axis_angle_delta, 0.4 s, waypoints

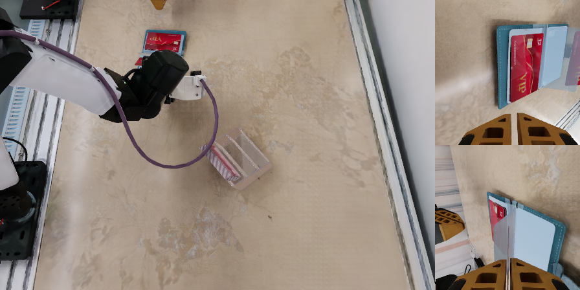R 284 3 60, 11 85 -52, -9 -51 -85, 0. L 261 190 68, -4 -62 -78, -7 -78 62, 0. Camera 382 -537 753, 2 44 -90, 100 -3 1

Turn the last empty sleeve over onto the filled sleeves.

right position: 0.9 3.5 0.8; rotation: 0.85 -0.22 -0.49 0.7; gripper: 0.0
left position: -1.3 -0.6 -0.6; rotation: -0.63 0.29 -0.72 4.7
